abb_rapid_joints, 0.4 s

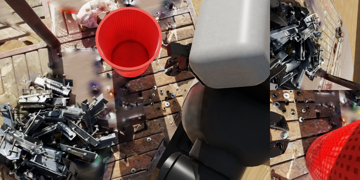R joints 40 -19 17 -133 10 55 19, 185 -121 67, 35 33 -88, 57 -82 -8, 20. L joints 16 7 43 -111 -13 28 -67, 368 448 199, 76 -29 -58, -35 -94 2, 92. Camera 160 203 1162, 9 -16 -98, -86 -51 0
T_ROB_R: MoveAbsJ [39.5,-18.9,16.7,-133.2,9.8,55.2,19.0], vmax, fine, tool0;
T_ROB_R: g_MoveTo 19.6;
T_ROB_L: MoveAbsJ [16.1,7.4,42.8,-110.8,-13.3,28.5,-66.9], vmax, fine, tool0;
T_ROB_L: g_MoveTo 92.4;

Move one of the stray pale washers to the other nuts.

T_ROB_R: MoveAbsJ [37.0,-18.0,22.2,-128.2,8.7,53.3,14.6], vmax, fine, tool0;
T_ROB_R: g_MoveTo 12.5;
